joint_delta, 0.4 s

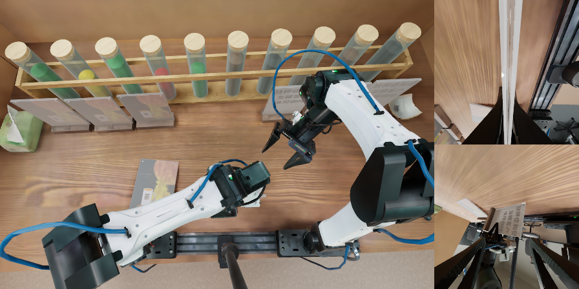R joints 5 106 78 -91 -35 26, 225 -137 161, -44 54 -72, -57 -78 -24, 71. L joints -64 92 61 -60 -1 25, 121 14 97, 1 2 -100, -100 -4 -1, 6. Camera 62 27 786, 31 -1 -95, -2 -100 0

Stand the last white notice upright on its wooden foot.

R476509486490456611501 L510492555441500504494
